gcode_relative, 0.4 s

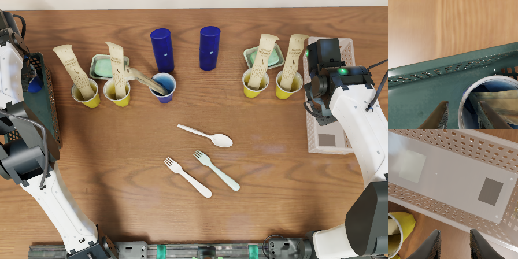R 345 -299 157, 20 -38 -90, -96 -28 -9, 25. L 455 518 104, 7 50 -87, 100 2 10, 26. Camera 41 30 900, 32 0 -95, -2 -100 0

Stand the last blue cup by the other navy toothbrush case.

T1 G91 G1 X0.0 Y0.0 Z0.0 A0.0 B0.0 C0.0 S26.4
T2 G91 G1 X-0.2 Y0.4 Z-11.6 A0.0 B0.0 C0.0 S26.4
